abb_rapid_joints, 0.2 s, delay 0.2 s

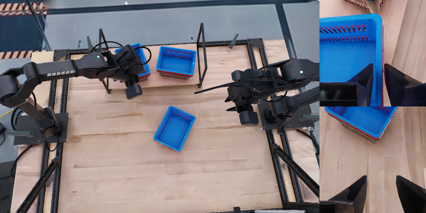R joints 2 53 54 -60 1 1, -1 -227 193, -1 51 -86, 100 0 -1, 30. L joints 24 94 64 -30 -3 12, 173 100 115, 27 -43 -86, -95 -26 -17, 11. Camera -281 26 966, 35 -1 -94, -6 -100 -1
T_ROB_R: MoveAbsJ [1.6,52.8,54.1,-59.7,0.9,1.2], vmax, fine, tool0;
T_ROB_R: g_MoveTo 30.3;
T_ROB_L: MoveAbsJ [24.4,94.0,63.9,-30.3,-3.3,12.2], vmax, fine, tool0;
T_ROB_L: g_MoveTo 11.2;

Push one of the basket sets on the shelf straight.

T_ROB_R: g_MoveTo 31.3;
T_ROB_L: MoveAbsJ [24.6,90.7,69.3,-38.9,-2.9,12.9], vmax, fine, tool0;
T_ROB_L: g_MoveTo 30.7;
